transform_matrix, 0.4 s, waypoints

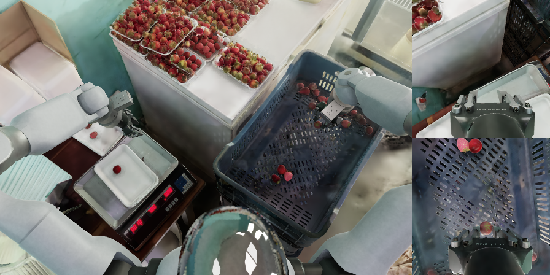R 535 -356 216, 14 5 -99, 73 67 14, 25. L 518 275 236, 23 -26 -94, -91 -39 -12, 43. Camera -30 22 1277, 44 2 -90, 0 -100 -2
right matrix: -0.669 0.729 0.145 0.535 0.741 0.670 0.052 -0.356 -0.059 0.142 -0.988 0.216; gripper: 0.025
left matrix: 0.337 -0.913 0.231 0.518 -0.884 -0.391 -0.256 0.275 0.324 -0.118 -0.939 0.236; gripper: 0.043

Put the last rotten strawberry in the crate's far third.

right matrix: -0.608 0.769 0.196 0.589 0.791 0.609 0.060 -0.394 -0.073 0.191 -0.979 0.209; gripper: 0.023
left matrix: 0.272 -0.941 0.200 0.503 -0.904 -0.321 -0.282 0.213 0.329 -0.104 -0.938 0.255; gripper: 0.044
